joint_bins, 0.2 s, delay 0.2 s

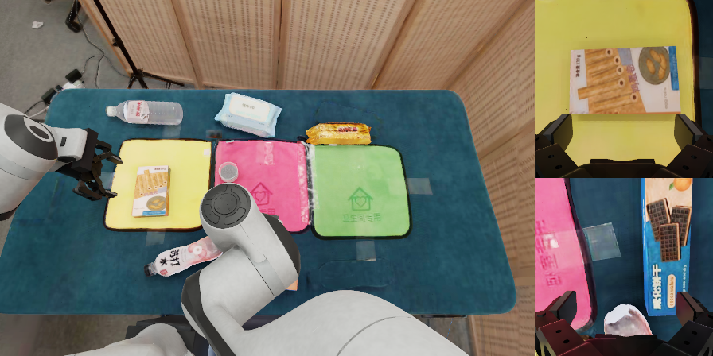R joints 15 -8 36 -154 11 147 91, 261 67 124, -2 1 -100, -100 7 2, 85. L joints 15 4 14 -141 -29 132 90, 407 411 119, 4 -37 -93, -99 -11 1, 85. Camera 153 -4 850, 37 3 -93, 9 -100 0

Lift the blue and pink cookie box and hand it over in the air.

130 125 128 120 132 133 126 254 128 128 128 128 128 128 128 255
